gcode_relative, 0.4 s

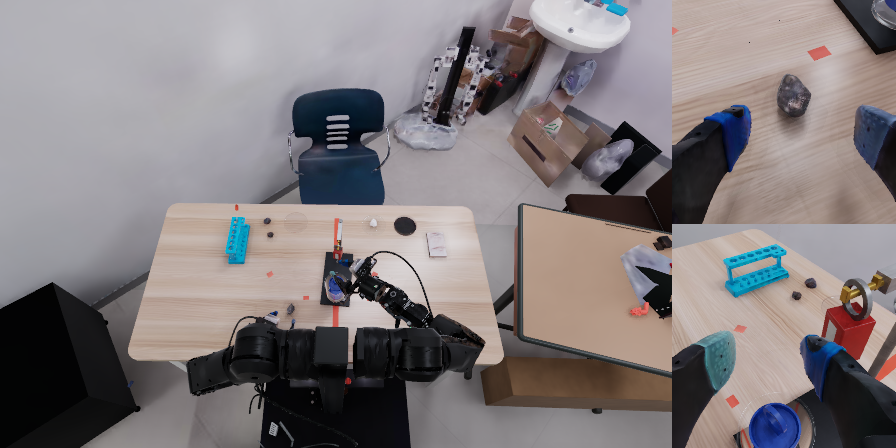R 301 0 227, 59 79 -19, 80 -60 1, 37. L 212 163 44, 85 -39 -36, -41 -91 2, 56. Camera -184 9 1245, 53 -1 -85, 0 -100 1

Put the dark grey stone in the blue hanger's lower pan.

T1 G91 G1 X-4.2 Y-18.6 Z-37.9 A-10.7 B6.8 C11.7 S36.1
T2 G91 G1 X0.0 Y-0.1 Z0.2 A0.0 B0.1 C0.3 S56.4
